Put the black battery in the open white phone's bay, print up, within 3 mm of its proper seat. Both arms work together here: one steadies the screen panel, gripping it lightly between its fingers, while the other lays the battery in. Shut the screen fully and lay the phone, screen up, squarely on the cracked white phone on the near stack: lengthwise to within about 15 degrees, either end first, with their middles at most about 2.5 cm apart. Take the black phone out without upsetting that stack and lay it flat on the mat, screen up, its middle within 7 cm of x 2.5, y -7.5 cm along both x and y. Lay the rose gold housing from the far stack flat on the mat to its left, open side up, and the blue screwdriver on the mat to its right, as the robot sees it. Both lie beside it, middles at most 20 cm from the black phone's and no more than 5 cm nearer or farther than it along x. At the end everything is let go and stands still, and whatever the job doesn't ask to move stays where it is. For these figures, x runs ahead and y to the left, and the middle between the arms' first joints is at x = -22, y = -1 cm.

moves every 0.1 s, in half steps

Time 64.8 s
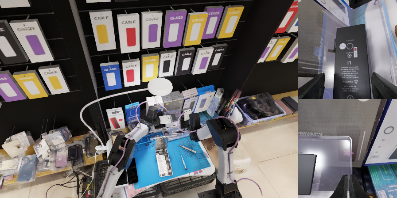C548 R554740423473542587595498530001 L523736417560553559523560423054

R498486500509500506500
R498486500509500506500
R500488500507500505500
R498488500506500503500
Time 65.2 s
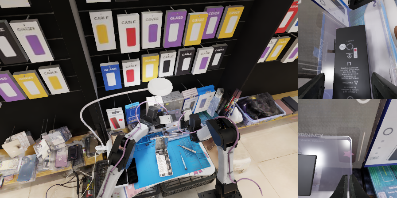C548 R555740423473540588595498530001 L523736416561553559523559423054

R498490502
R498490502
R500492502
R500492502
R498492502
R498492502
R498492502
R500492502
R500492502
R500492502
R498492502
R497496504494500499500 L498502500
R497502506484500497500 L498504500
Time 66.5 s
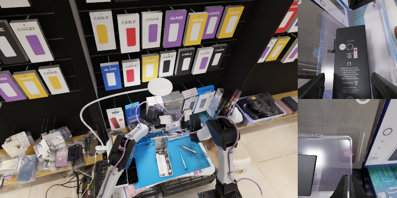C548 R555739422473540588595498530001 L523736416561553559523559423054

R499506506475500494500 L498504500
R499510506467500493500 L500504498
R500506502475500494500
R500504500483502495500
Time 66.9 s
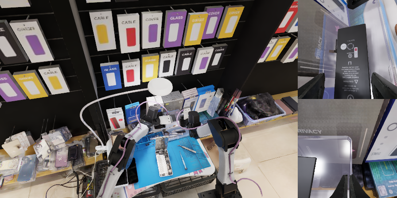C548 R554741423474549583595499531001 L523737416560554559523559423054

R500500498488502498500 L502500500493500493500
R502500498492502499500 L502504502484500487500
R504498501492502499500 L502506502477500482500
R502498500494502499500 L499508504469500477500
